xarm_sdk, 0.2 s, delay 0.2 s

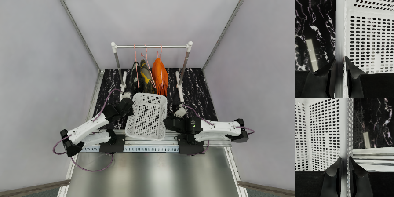R 101 -96 189, 68 33 -65, -15 -81 -56, 12. L 185 145 185, 65 -23 -73, -12 -97 20, 14. Camera -171 7 963, 50 2 -86, 1 -100 -2
right.set_servo_cartesian([101.2, -96.3, 188.6, -139.3, -30.4, -33.7])
right.set_gripper_position(117)
left.set_servo_cartesian([185.5, 145.0, 184.9, 164.3, -41.0, 3.6])
left.set_gripper_position(137)

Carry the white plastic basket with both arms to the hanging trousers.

right.set_servo_cartesian([111.4, -134.3, 124.0, -150.2, -36.4, -21.2])
right.set_gripper_position(0)
left.set_servo_cartesian([171.7, 120.5, 146.6, 163.7, -39.5, 10.2])
left.set_gripper_position(4)
